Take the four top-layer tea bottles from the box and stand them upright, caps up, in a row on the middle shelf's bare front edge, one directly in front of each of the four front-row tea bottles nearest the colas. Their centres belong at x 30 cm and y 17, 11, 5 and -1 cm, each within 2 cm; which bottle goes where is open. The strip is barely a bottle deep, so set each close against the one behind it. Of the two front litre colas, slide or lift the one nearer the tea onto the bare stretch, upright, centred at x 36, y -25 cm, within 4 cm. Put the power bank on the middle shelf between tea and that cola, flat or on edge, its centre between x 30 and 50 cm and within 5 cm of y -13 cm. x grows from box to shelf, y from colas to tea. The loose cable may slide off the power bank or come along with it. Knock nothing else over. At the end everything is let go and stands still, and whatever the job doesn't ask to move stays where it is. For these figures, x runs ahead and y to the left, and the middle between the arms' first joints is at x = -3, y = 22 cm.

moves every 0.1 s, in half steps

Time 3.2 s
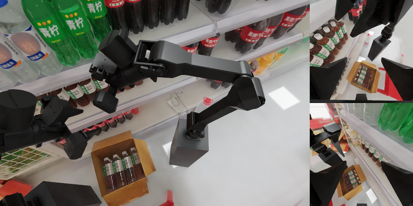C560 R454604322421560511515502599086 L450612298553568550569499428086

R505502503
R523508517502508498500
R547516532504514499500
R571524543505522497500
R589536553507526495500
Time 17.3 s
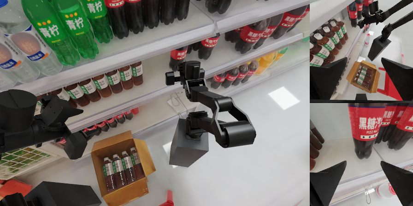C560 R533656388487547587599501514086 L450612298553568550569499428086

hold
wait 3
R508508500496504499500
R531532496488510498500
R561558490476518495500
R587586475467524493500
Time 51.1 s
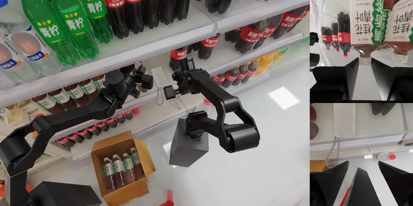C560 R531669363488591539596500529074 L483624371534507594406500534026

hold
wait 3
L500506500
L500524500498500502500
L498532500
L500522498
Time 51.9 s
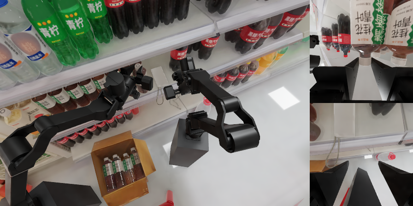C560 R531669363488591539596500529074 L483626371534507594406500534026

L500510500
L502510500
L502508500
L500510500
L500508500
L500506500
L500508500
L500506500
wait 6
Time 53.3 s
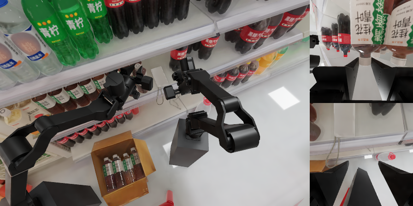C560 R531669363488591539596500529074 L483626371534507594406501534026

L500502500500500500529
L500502500500500500529
L502500498500500500519
hold
hold
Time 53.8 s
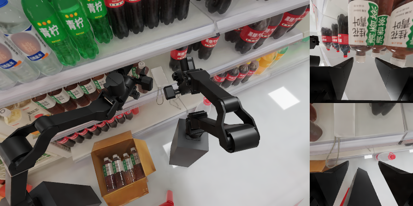C560 R531669363488591539596500529074 L482626371534507594406500534054

hold
hold
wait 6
L496496491
L490492467497502504500
L482490439493504507500
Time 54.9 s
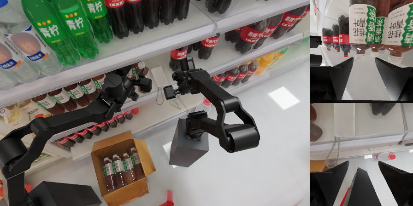C560 R531669363488591539596500529074 L481625367535509593406500535054

L475488424493506507500
L472494427493506507500
L480500449495504505500
L492500478
L497500495
